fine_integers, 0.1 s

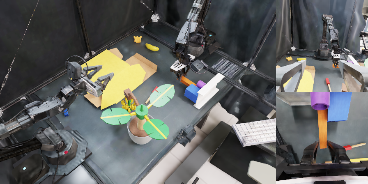R -111 -213 61, -20 2 -98, 5 100 1, 26. L 12 176 305, 4 -100 1, -99 -3 10, 63. Camera -510 512 918, 45 -44 -78, -71 -71 0
-11106,-21332,6080,-686,-29365,-174,2609,1225,17624,30486,12675,-11106,11706,6260

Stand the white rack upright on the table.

-11916,-19675,9604,612,-31226,-715,0,1224,17622,30501,12667,-11099,11710,6260
